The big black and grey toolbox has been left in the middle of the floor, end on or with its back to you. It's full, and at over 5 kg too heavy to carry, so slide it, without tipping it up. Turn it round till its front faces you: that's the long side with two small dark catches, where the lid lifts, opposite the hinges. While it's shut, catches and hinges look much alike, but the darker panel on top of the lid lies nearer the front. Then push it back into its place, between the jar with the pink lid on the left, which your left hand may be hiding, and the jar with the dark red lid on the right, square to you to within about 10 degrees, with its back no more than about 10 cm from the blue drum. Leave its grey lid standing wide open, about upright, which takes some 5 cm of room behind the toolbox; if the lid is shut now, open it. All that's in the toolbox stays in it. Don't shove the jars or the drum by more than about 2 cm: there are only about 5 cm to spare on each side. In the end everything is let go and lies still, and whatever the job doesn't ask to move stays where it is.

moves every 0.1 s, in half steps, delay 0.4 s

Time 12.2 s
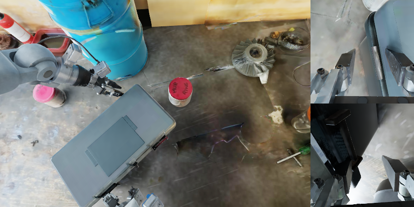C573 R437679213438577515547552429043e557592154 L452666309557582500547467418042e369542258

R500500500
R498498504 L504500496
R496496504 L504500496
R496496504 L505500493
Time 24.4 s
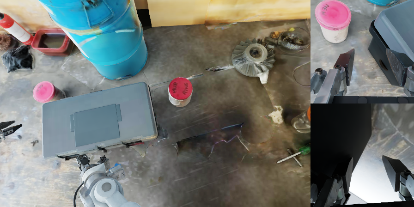C573 R400690247432566533510553416044e519614169 L359654278543571557590475463045e307530183

R495466567511510505500
R496472561508510503500
R493470573509514505500e489502529
R494466585509516505500e487502535
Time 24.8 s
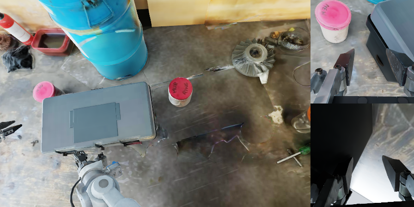C573 R396689253432563537504553416043e517614171 L359654278543571557590475463045e307530183

R493466593509518505500e484502540
R494468581511514505500
R502462578513514505500e495500529
R506458582513516505500e501498530
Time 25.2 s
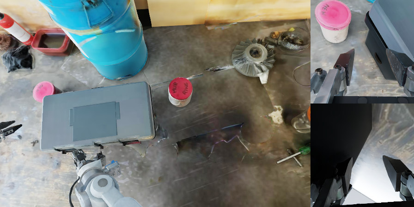C573 R396688253432563537502552415045e517614173 L359654278543571557590475463045e307530183

R507458594513516505500e496500537
R503470586510512503500
R502478578510512501500
R504480584508514501500e483500532
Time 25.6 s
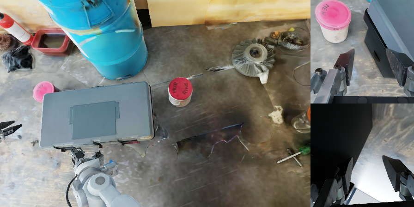C573 R394687254432562539498551414045e516615175 L359654278543571557590475463045e307530183

R504470582508514503500
R501470614510518503500e477500547
R500470602511516505500e480500544
R505462606512516503500e482500540
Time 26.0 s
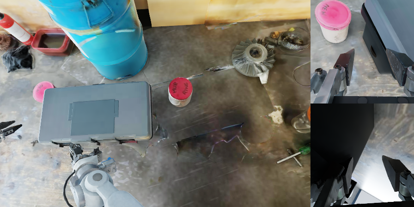C573 R393686258433561541495552415044e515615177 L359654278543571557590475463045e307530183

R509468590510512501500
R512468603512516501500e486498538
R515466593512514501500
R517464625514520501500e482498544
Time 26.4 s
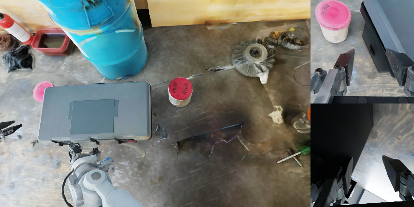C573 R391686260433561543491551414045e513615178 L359654278543571557590475463045e307530183

R515460609512518501500e488498539
R518458639514520501500e481498552
R512464597512512501500
R515470593512512501500e489498531
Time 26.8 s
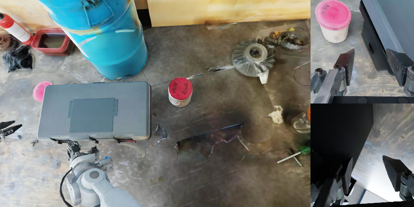C573 R390686259433561542491550414045e512615179 L359654278543571557590475463045e307530183

R516468583512510501500
R520464578512512503500e496498524
R521466568510510501500
R530470563510512501500e502498520
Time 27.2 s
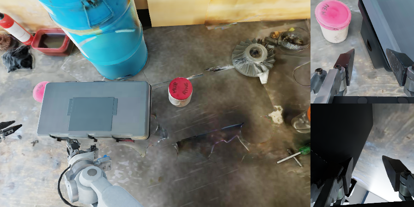C573 R389686264435561545488550414044e510615181 L359654278543571557590475463045e307530183

R500500500500500500500
R500500500500500500500
hold
hold
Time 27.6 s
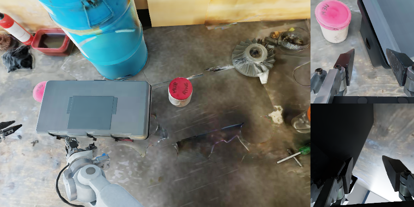C573 R388685265434560545487550415045e510615181 L359654278543571557590475463045e307530183

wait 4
R520502484506498497500
R539502472511498493500
R560500474511498493500
R565492483510496495500
R556492494508498495500
R545482506510498495500
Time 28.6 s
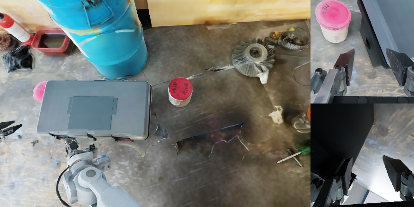C573 R392685263435559548489555417046e514615180 L359654278543571557590475463045e307530183

R544472516512498495500
R538468520513498493500
R524466518513498493500
R507462509513496493500
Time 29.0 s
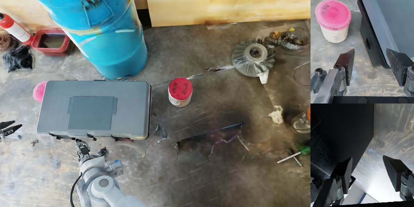C573 R403682262437558551492561421046e524613176 L359654278543571557590475463045e307530183

R503456514515498492500
R502446518516498494500
R502438520516498494500
R501422530516498494500
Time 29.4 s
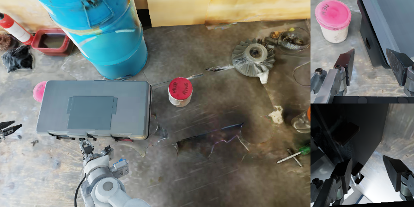C573 R408677263439558554498567426046e529611177 L359654278543571557590475463045e307530183

R502412536516498494500
R501400548512498499500e502498516
R502394556508500501500e494500517
R505392568
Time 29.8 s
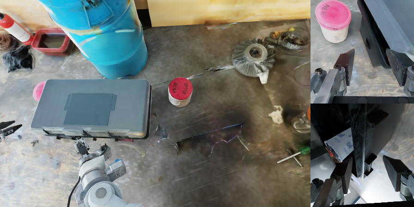C573 R409667265441556558503574432046e531610179 L359654278543571557590475463045e307530183

R505394572
R506400582
R507406588e473500549
R506418596e465502550
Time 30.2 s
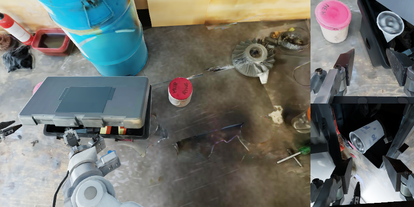C573 R409649274441554560505576436046e531609184 L359654278543571557590475463045e307530183

R506426600
R509448592
R510462581
R507476568
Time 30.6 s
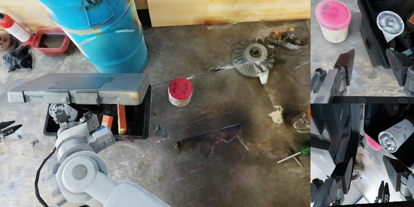C573 R410632289441554560505577436046e528608194 L359654278543571557590475463045e307530183

R506484562
R505490552
R506494542
R505496532
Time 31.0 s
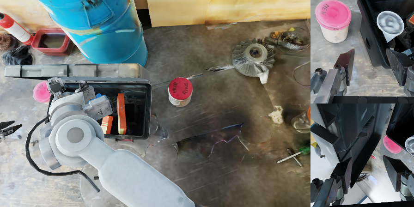C573 R410623305441553561504578437046e524606204 L359654278543571557590475463045e307530183

R505498528
R504500522e507486525
R504500520e509484525
R506502518
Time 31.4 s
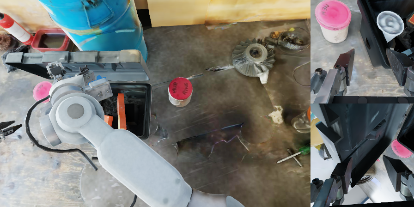C573 R411621313441553561504578437046e522604210 L359654278543571557590475463045e307530183

R503504512
R501504512
R501502514
R501500514e508486519
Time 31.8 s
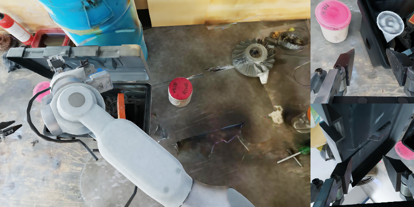C573 R411620317441553561504578437046e523603214 L359654278543571557590475463045e307530183

R503500508e510488515
R504504504
R502506502
R502504502
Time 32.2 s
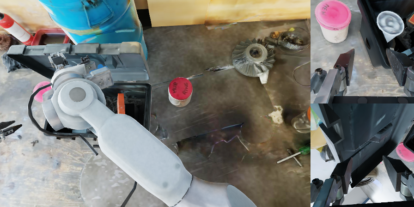C573 R411620319441553561504578437046e522602215 L359654278543571557590475463045e307530183

hold
hold
hold
R514504478
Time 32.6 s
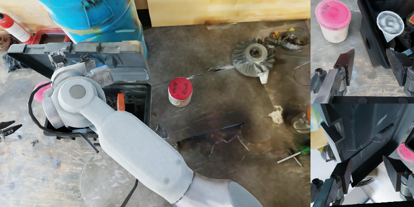C573 R411620320441553561504578437046e525601215 L359654278543571557590475463045e307530183

R526504457
R532506438498500500540
R534502434498498500540
R536502434500498500540
R538500438500500500525
R540502438500500500513
R542500441500500500505e538504436
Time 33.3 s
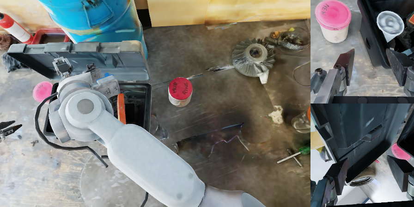C573 R418621310441553561505577437076e531601209 L359654278543571557590475463045e307530183

R547504443e537502432
R546504441
R549504445
R549502447
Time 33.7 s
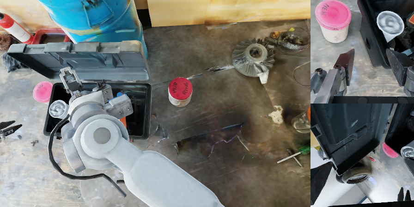C573 R426621298442553561505578437100e541601199 L359654278543571557590475463045e307530183

R553504450
R555504452
R556506454
R558506454e545462431
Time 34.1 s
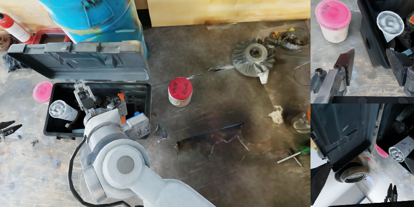C573 R436622288442553561505577437100e550598186 L359654278543571557590475463045e307530183

R558506456e541458432
R558506456
R560508456
R558508454
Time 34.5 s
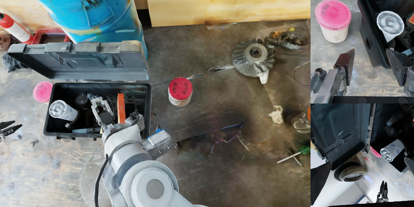C573 R448623279441553561505578437100e561590175 L359654278543571557590475463045e307530183

R556508456
R548508461e527444449
R541508468e515458452
R534506475
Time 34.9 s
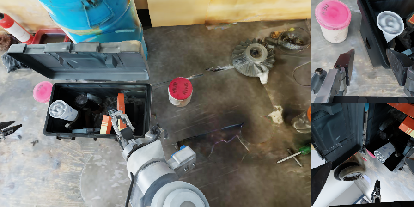C573 R460624271441553561504578437100e569579163 L359654278543571557590475463045e307530183

R526504479
R520504482
R515502484e502486476
R513502487e495494472
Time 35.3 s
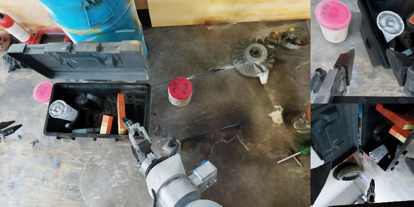C573 R468625265441553561505578437100e575569155 L359654278543571557590475463045e307530183

R513502489
R513502491
R511502489
R509502489e494498477
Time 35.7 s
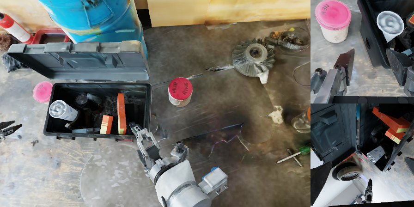C573 R472625262441553561505577437100e577563152 L359654278543571557590475463045e307530183

R505500493e490506477
hold
hold
R498500496
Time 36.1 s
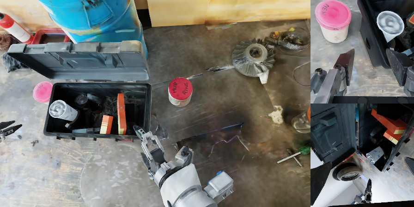C573 R474626260441553561505578437100e577561149 L359654278543571557590475463045e307530183

R498500496
hold
hold
hold
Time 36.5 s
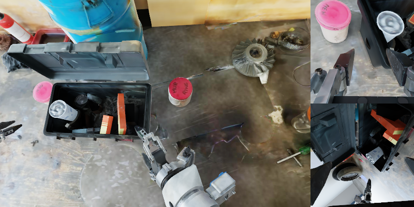C573 R474626260442553561505577437100e576562147 L359654278543571557590475463045e307530183

hold
hold
hold
hold
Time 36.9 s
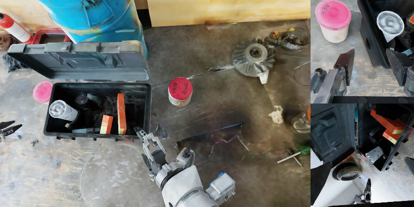C573 R474626260441553561505577437100e576562147 L359654278543571557590475463045e307530183

hold
hold
hold
hold
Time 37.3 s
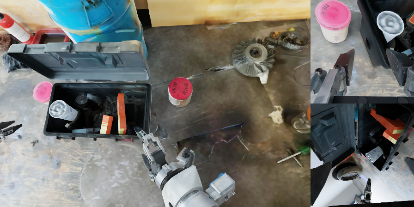C573 R474626260441553561505577437100e576562147 L359654278543571557590475463045e307530183

hold
hold
hold
hold
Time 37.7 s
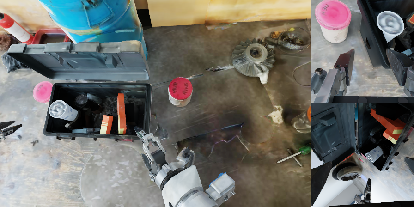C573 R474626260441553561505577437100e576562147 L359654278543571557590475463045e307530183

done
